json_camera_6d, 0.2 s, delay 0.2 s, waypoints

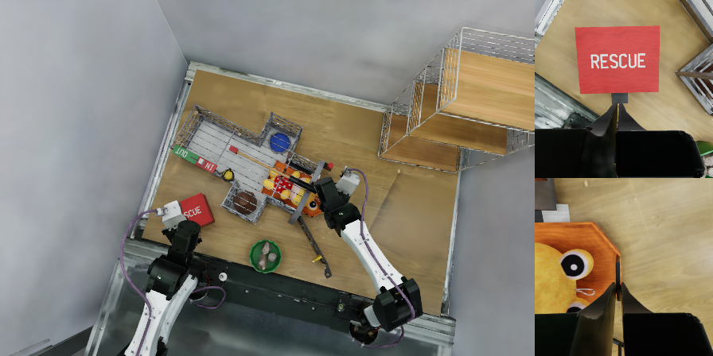R 222 85 1051, 23 -26 94, 90 43 -10, 5. L -255 161 952, -24 -45 86, 93 -37 6, 0. Camera 1117, 0 -19 -98
{"right": {"position": [0.222, 0.085, 1.051], "rotation": [0.378, -0.867, -0.326, 0.898, 0.429, -0.099], "gripper": 0.005}, "left": {"position": [-0.255, 0.161, 0.952], "rotation": [-0.288, -0.810, -0.510, 0.927, -0.369, 0.062], "gripper": 0.000}}

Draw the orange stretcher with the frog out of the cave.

{"right": {"position": [0.235, 0.089, 1.047], "rotation": [0.376, -0.868, -0.324, 0.900, 0.426, -0.097], "gripper": 0.000}, "left": {"position": [-0.258, 0.158, 0.949], "rotation": [-0.298, -0.796, -0.527, 0.916, -0.393, 0.076], "gripper": 0.000}}
